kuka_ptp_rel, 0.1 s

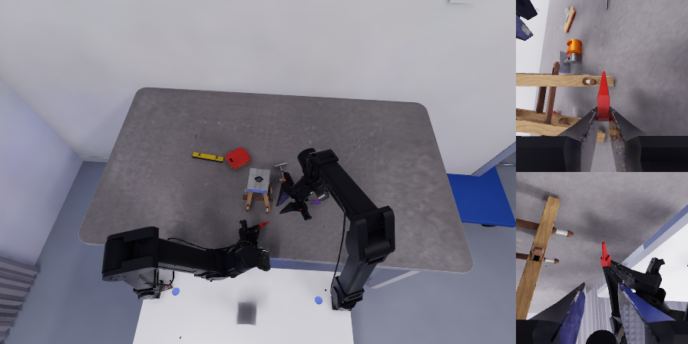R joints 20 101 81 -74 -39 87, 250 -97 131, -29 57 -77, -92 -38 7, 27. L joints -76 96 34 24 -46 41, 200 -22 66, 81 -38 -45, -52 -13 -84, 9. Camera -108 -41 973, 50 3 -86, 5 -100 0

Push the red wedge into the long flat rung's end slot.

R: GRIP(25.6)
L: PTP_REL {A1 0.34, A2 1.54, A3 0.11, A4 4.50, A5 0.22, A6 5.61}
L: GRIP(0.0)
